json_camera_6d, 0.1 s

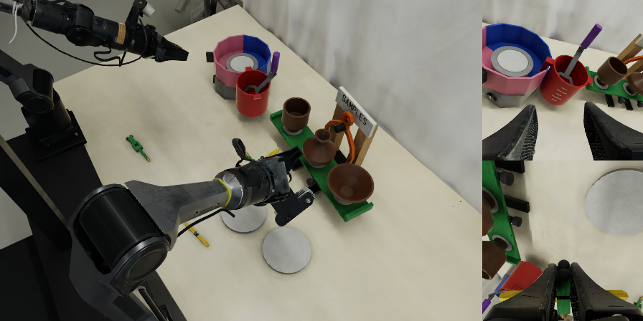R 46 32 840, 2 1 100, -79 61 1, 11. L -146 -254 956, 83 13 54, 44 43 -79, 41. Camera 870, 1 -57 -82
{"right": {"position": [0.046, 0.032, 0.840], "rotation": [0.607, 0.794, -0.015, -0.794, 0.607, 0.008], "gripper": 0.011}, "left": {"position": [-0.146, -0.254, 0.956], "rotation": [0.331, -0.894, -0.303, 0.441, 0.430, -0.787], "gripper": 0.041}}

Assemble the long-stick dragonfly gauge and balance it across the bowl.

{"right": {"position": [0.060, 0.027, 0.834], "rotation": [0.697, 0.713, -0.075, -0.711, 0.701, 0.057], "gripper": 0.000}, "left": {"position": [-0.180, -0.271, 0.973], "rotation": [0.357, -0.872, -0.336, 0.516, 0.484, -0.707], "gripper": 0.044}}
